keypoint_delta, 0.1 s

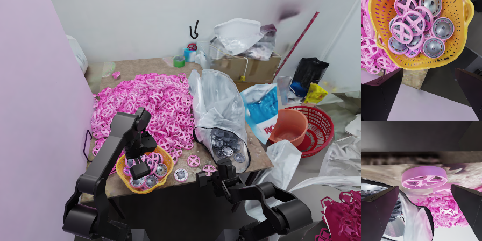R 160 811 443, -24 64 73, -96 -5 -28, 76. L -170 625 371, -15 99 8, 47 14 -87, 75. Camera 836, 2 72 69, 100 -2 0

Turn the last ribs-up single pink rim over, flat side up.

R498507501507500501498501500 L500500500502501496498499504
